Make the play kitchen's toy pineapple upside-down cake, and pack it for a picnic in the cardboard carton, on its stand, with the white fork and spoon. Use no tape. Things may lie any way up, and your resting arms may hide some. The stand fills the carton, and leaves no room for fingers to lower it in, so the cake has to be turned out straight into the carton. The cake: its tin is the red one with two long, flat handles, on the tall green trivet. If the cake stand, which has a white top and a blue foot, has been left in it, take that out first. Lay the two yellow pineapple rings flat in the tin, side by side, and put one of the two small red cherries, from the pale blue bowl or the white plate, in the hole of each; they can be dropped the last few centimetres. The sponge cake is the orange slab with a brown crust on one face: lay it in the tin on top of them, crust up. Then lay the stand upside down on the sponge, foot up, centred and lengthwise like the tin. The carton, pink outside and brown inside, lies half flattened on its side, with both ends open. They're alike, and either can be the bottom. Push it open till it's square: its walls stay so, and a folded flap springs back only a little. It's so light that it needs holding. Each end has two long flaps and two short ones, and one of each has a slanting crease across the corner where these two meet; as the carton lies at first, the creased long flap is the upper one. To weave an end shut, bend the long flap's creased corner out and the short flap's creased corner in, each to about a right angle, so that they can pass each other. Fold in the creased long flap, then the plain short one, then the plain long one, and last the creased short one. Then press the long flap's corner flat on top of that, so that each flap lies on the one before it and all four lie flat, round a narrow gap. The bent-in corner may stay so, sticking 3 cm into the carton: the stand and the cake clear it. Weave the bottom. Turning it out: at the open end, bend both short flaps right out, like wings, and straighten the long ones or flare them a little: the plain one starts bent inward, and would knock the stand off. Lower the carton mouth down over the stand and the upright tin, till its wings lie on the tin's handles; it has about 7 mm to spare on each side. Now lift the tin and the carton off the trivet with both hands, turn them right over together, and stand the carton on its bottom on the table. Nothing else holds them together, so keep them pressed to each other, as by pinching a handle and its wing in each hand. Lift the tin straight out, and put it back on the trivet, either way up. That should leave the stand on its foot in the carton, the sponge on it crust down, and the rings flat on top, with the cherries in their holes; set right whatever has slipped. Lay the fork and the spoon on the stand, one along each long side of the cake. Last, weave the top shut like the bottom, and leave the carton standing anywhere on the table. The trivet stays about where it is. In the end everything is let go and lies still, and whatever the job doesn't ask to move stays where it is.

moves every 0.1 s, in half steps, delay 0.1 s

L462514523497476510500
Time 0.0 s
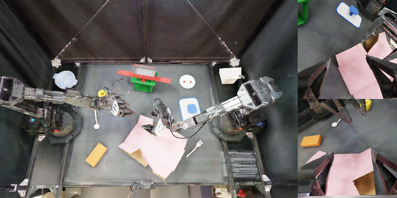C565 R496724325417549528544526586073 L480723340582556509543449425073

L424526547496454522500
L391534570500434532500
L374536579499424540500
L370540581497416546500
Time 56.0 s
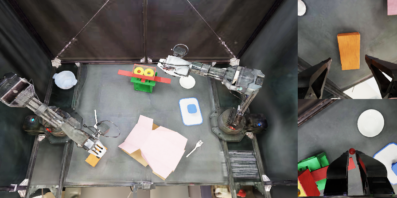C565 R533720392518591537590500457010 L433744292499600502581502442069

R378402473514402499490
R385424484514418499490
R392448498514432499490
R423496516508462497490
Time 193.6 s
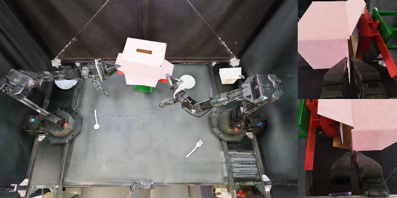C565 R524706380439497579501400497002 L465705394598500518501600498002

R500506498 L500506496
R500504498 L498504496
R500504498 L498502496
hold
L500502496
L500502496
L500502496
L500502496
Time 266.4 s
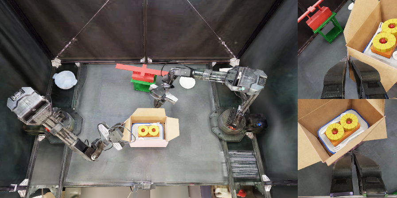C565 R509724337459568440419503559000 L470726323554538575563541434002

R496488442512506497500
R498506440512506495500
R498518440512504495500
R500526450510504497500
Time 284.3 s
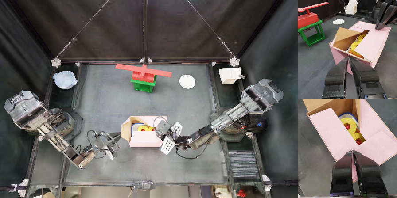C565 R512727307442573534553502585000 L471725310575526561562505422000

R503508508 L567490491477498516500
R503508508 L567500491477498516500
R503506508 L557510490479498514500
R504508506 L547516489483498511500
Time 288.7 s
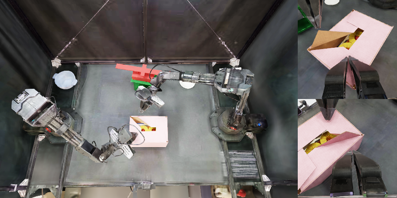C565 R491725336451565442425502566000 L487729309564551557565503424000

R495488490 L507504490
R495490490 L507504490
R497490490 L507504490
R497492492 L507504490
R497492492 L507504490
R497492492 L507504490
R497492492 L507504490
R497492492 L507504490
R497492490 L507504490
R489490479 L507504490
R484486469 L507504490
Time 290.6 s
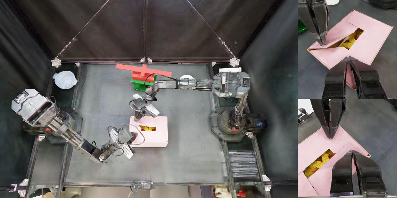C565 R484726324449564443426500567000 L487729309564551557565503424000

R490508477 L507504490
R491506479 L507504490
R493508479500500500500 L507504490
R493508481 L507504490
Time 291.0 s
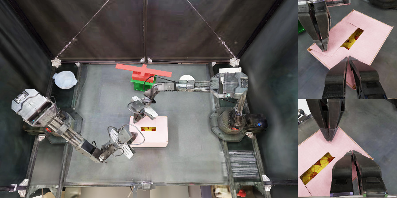C565 R483728322448564443426501568000 L487729309564551557565503424000

R495512484 L507504490
R499512484 L507504490
R501512486 L507504490
R501510484 L507504490
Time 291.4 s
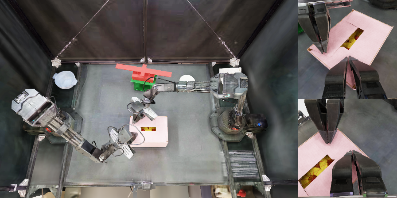C565 R482728322447564444427500568000 L487729309564551557565503424000

R501510486 L507504490
R501510486 L507504490
R501510486 L507504490
R503510486 L507504490
R503510486 L507504490
R507494492 L499490484
R514478499 L491476479
R522456508 L480456470
R527436520 L473436460
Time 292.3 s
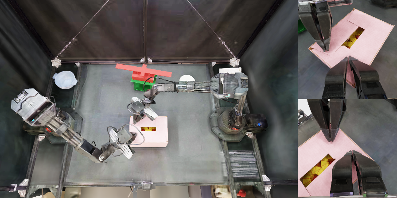C565 R483727321449564443426501567000 L485728309563553557566504425000

R532412534500502504514 L466412449496504496514
R535400545500504504507 L458402445496502496510
R550398534500504504533 L452396438496502494540
R565402521500502504529 L451398436496502496535
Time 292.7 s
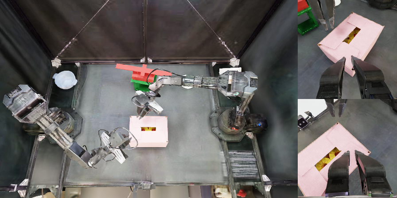C565 R490716326450565443426502567012 L478717302562553557565505424016

R578406510500500504540 L453402436496502496540
R584414504500500502535 L454406441496502496533
R560442500500502502527 L471432458494502496521
R536466501500502500512 L486456475494502496507
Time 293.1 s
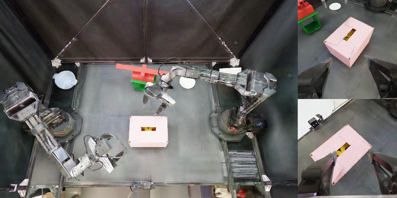C565 R502700328449564443426501567065 L469703293563553557565505424069

R520484501 L497472486496502496500
R516486501 L501476490496502496500
R514484501 L501478488496504496500
R510488503 L501478486496504496500
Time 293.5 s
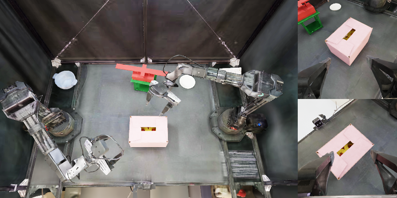C565 R506697328449564443426501567072 L468701292562553558565505425072

R506492502 L501478486496504496500
R504494502 L503480488496502496500
R502496502 L503482490496502496500
R502496500 L503480490496504496500
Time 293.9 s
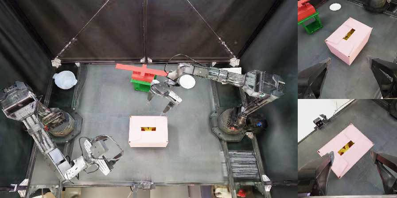C565 R507696328449564443426500567072 L467700291562553557565505425072

L503482490496504496500
R500496502 L505482490496504496500
R500496502 L505484490496504496500
R500496502 L505484490496504496500
R500496500 L503484490
R500496502 L503484490
R500496502 L503484490
R500496502 L503484490
R500496502 L503484490
R500496500 L505484492
R500496502 L502490494
R500496502 L502494496
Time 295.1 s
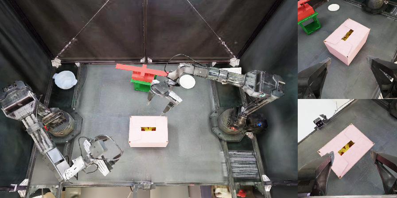C565 R507696328449564443426501567072 L468699290564553556564503424072

R500496502 L502494498
R500496502 L502496498
R500496502 L502496498
L502496498
L502496498
L502496498
L502496500
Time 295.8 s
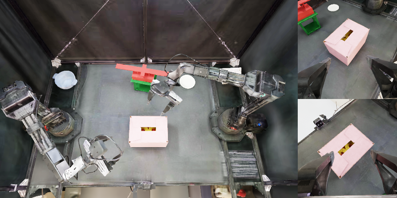C565 R507696328449564443426501567072 L468698290564553556564502423072

hold
hold
hold
hold
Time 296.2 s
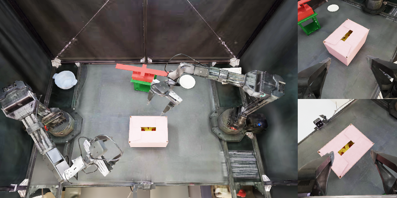C565 R507696328448564443426501568072 L468698290564553555564502423072

hold
hold
hold
hold
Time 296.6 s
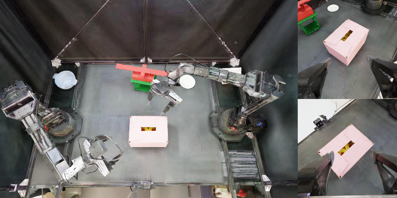C565 R507696328448564443426501568072 L468698290564553555564502423072

hold
hold
hold
hold
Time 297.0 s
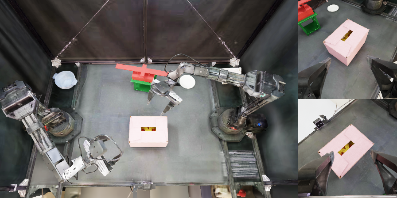C565 R507696328448564443426501568072 L468698290564553555564502423072

done
